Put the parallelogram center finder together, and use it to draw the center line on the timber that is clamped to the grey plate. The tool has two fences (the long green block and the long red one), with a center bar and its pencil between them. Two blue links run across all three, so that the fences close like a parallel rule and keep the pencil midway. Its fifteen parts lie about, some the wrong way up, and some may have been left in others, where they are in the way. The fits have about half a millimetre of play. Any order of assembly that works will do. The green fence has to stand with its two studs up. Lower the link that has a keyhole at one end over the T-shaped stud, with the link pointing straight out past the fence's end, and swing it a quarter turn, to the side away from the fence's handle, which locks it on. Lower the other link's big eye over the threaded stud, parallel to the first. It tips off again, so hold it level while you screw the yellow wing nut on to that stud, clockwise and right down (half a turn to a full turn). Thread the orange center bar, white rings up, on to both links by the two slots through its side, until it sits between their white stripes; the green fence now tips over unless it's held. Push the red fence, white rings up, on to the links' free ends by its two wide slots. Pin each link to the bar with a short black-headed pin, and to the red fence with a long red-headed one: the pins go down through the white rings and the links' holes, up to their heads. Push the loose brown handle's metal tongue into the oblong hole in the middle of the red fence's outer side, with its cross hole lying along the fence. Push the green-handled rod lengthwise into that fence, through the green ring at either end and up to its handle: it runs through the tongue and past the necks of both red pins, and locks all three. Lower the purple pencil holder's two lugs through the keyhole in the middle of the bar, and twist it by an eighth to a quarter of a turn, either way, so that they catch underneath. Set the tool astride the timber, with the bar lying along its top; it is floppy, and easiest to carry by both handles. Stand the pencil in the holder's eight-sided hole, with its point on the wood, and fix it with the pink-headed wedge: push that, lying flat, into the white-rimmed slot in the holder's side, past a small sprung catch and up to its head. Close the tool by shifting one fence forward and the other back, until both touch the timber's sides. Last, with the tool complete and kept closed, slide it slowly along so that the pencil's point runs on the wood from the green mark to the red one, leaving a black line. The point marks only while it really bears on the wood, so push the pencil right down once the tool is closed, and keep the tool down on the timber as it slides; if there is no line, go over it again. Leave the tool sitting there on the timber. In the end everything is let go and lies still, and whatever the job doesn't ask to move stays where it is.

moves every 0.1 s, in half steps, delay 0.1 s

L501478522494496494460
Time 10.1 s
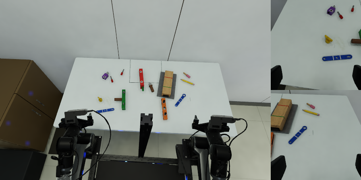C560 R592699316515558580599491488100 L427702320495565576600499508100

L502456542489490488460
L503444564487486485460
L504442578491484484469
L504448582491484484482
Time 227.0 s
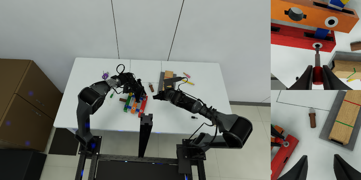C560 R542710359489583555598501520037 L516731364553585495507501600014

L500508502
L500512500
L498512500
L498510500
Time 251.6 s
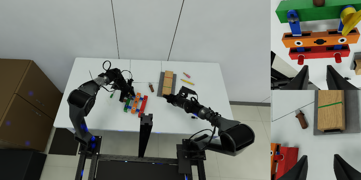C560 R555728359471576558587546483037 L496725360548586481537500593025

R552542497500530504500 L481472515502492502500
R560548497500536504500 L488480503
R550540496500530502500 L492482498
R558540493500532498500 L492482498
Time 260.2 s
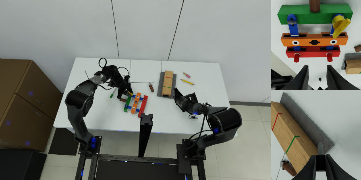C560 R566739367490577563537562431013 L493721362548586485532499595025

R424488502485494529490
R418488502483492529490
R424490502483492525490
R422492500479494525490
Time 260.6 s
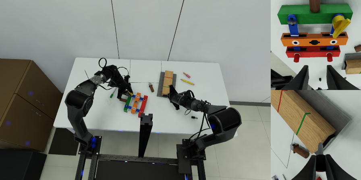C560 R554736369476578558530563428013 L493721362548586485532499595025

R416492498475494525490
R426494496477496523490
R424494496475494521490
R420492496475492521490
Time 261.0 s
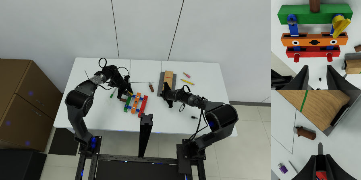C560 R542734370463579548523558422013 L493721362548586485532499595025

R430494495477494519490
R426492494473494521490
R418490494469494522490
R430492493473494519490
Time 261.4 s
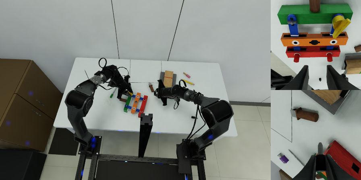C560 R531732371453580537520551416013 L493721362548586485532499595025

R428490491469494518490
R422490492465492520490
R437494491471494515490
R439494487469492514490
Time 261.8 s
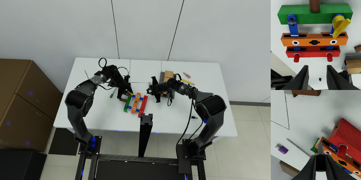C560 R519729372444579524517540410013 L493721362548586485532499595025

R439494485467494514490
R447494489471496511490
R451500486467496512490
R455502488464496510490
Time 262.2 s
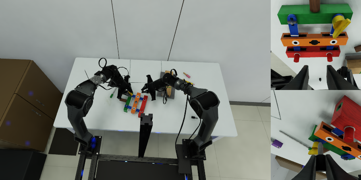C560 R511728372438578511518527405013 L493721362548586485532499595025

R463502490466496508490
R473510487466498506490
R481516487466498504490
R487518487468498504490
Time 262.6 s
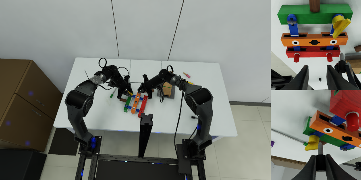C560 R505729371435576497519513403013 L493721362548586485532499595025

R491518488478500503490
R496518490486500503490
R496518494492502500490
R496516494494500500490
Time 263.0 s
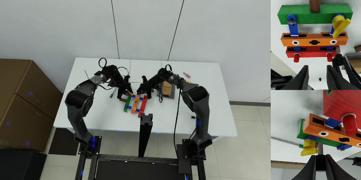C560 R504732371434574489519503402013 L493721362548586485532499595025

R498510494
R498506494
R498504496
R498502496
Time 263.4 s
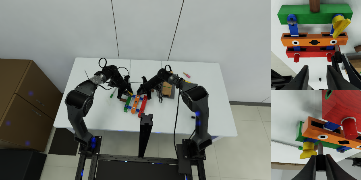C560 R504733371434574489519502402013 L493721362548586485532499595025

R498504494
R498502496
R498502496
R500502496
hold
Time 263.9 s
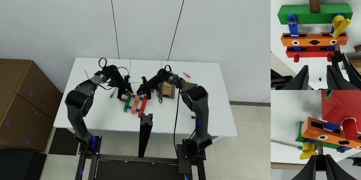C560 R504734370434574488519501402014 L493721362548586485532499595025

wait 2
R498504492500500500509
R498508490
R498508492
R500508498
R498508502
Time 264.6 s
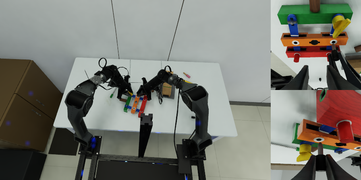C560 R504735369434574487519500402014 L493721362548586485532499595025

R498510502
R498512502
R498516500
R500516500
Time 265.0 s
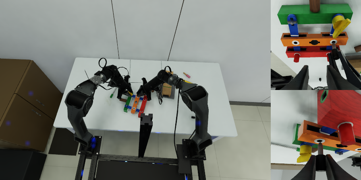C560 R504736369433574488519501402014 L493721362548586485532499595025

R500512500
R500510500
R500506500
R500506500
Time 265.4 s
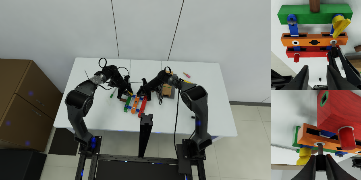C560 R504737369433574488519501402014 L493721362548586485532499595025

R500506500
R500506500
R500504500
hold
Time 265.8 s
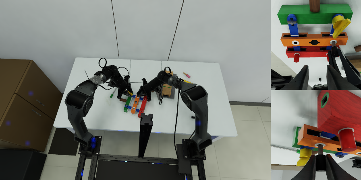C560 R504737369434574488519501402014 L493721362548586485532499595025

hold
hold
R496504498
R494504498
R496508498
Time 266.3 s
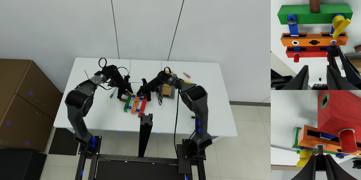C560 R504738369434574489519501402014 L493721362548586485532499595025

R498508498
R500510500
R500512500
R500510498
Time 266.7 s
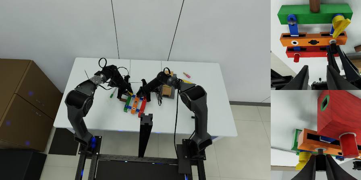C560 R503739369434574489519502402014 L493721362548586485532499595025

R500506498
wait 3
R500506498
R500512498
R500510498
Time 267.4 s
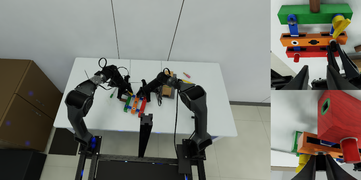C560 R503740369434574489519502402014 L493721362548586485532499595025

R500506498
hold
hold
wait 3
R500502498500500500514
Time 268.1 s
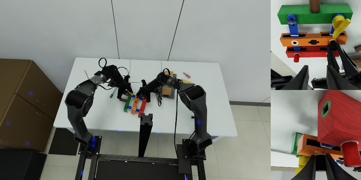C560 R503741369434574489519502402014 L493721362548586485532499595025

R500500498500500500512
R512486501500500500506 L510498504510510496511
R526472507 L520494507522522493511
R543456516502504500500 L535494510530530493505
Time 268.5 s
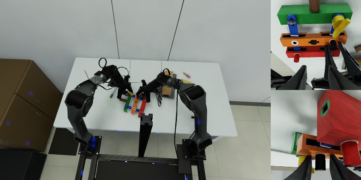C560 R503741369433574488519501402025 L493721363548586485534498594032

R555438527506508502500 L545494510534534490500
R566440543506516502500 L545494510532532490500
R571452553506520502500 L542496508530528491500
R573464553504522500500 L540498508526524493500
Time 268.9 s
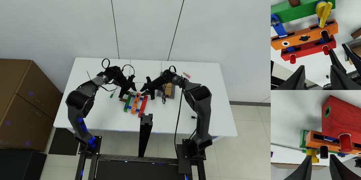C560 R511734373432573493514503401025 L498720363550586490549482585035

R575472552504522500500 L544498506524522493500
R577474550502524500500 L546500504524522491500
R576476548502522500500 L546502504524522491500
R578478548502524500500 L548506504524522491500
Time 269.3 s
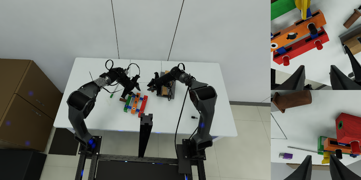C560 R523732382432574502501504400025 L504719364552585495559469575035

R580480546502524500500 L550508502522522493500
R580480546502522500500 L550510502522522493500
R582480544502522500500 L554510499522522493500
R582480544502524500500 L556508501522522493500
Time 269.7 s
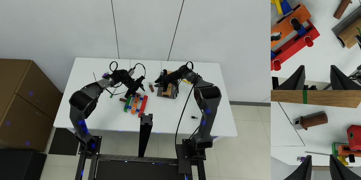C560 R536732389433574511488503401025 L511720364554584498566458562035

R580480544504524500500 L556506499522522493500
R582482544504524500500 L556506499524522491500
R586482544504522500500 L558508499524522491500
R586482544504522500500 L558510499524522491500
